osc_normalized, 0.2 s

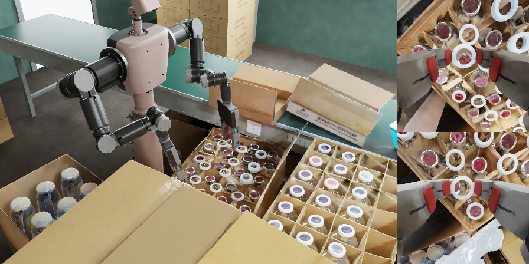R 347 -154 59, 15 22 -96, 83 -56 0, 55. L 397 239 62, 6 15 -99, 86 -52 -2, 58. Camera 1226 -1293 1319, -47 68 -56, 83 56 0

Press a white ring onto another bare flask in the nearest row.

[-0.064, 0.046, -0.007, -0.001, -0.001, 0.021, -0.02, -0.321, -0.099, -0.016, 0.007, -0.009, 0.003, -0.09]
